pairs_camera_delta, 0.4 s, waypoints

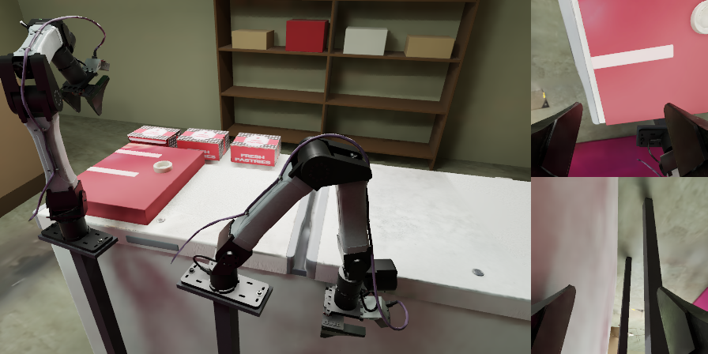R 163 372 869, 1 83 56, -24 55 -80, 85. L -566 -218 1060, 18 58 79, 92 18 -34, 86. Camera 603, 1 -88 -48

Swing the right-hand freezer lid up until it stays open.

R: position x=+11 y=-33 z=+1 rotation rx=+4.3 ry=+0.0 rz=-0.7 grip=+2 | L: position x=+0 y=+0 z=+0 rotation rx=+0.0 ry=+0.1 rz=-0.1 grip=+1
